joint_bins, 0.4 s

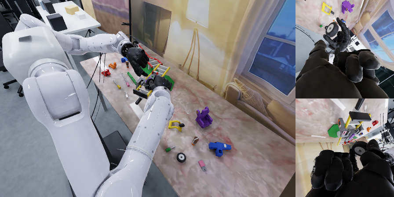R joints -100 -28 80 -122 -16 -8 8, 380 -122 264, -18 85 -50, -98 -18 4, 44, tips -23 -123 182, -20 -181 187, -18 -134 104, -4 -136 98, 14 -135 95. L joints 48 -51 -36 -111 73 -36 14, 350 -87 324, -20 -53 -83, 18 -85 50, 35, tips 5 131 196, 7 177 185, 1 131 108, 14 131 99, 30 132 94. Camera 39 -550 773, 39 54 -75, 81 -59 0

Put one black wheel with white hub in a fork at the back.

128 128 128 128 128 128 128 83 128 128 128 128 128 128 128 128 128 128 128 128 128 128 128 130 120 134 143 143 131 144 75 130 130 127 129 126 127 128 128 128 128 128 128 128 128 128
